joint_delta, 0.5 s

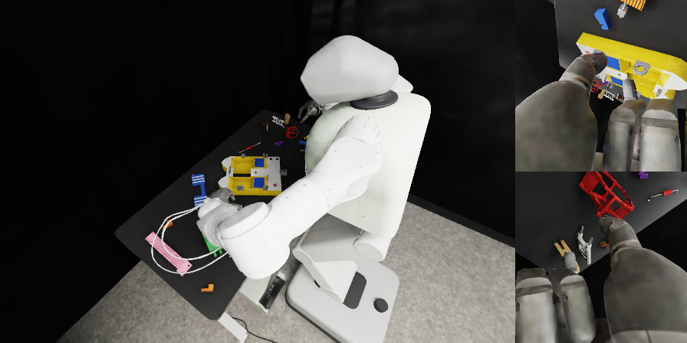R joints 115 -39 -111 80 24 -27 39, 394 -510 91, 27 40 -87, -59 79 18, 48, tips -51 -68 200, -49 -127 200, -24 -79 96, -4 -83 91, 16 -88 80. L joints 107 -74 -49 98 -87 -14 27, 344 247 150, -17 -47 -87, 94 -34 1, 33, tips -45 73 198, -44 114 197, -25 76 100, -5 79 94, 14 83 85. Camera -22 656 935, 36 -57 -74, -84 -54 0

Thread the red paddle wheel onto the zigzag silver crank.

R526459537518414475474503i500500500r500500500l500500500 L500500500500500500500502i500499500
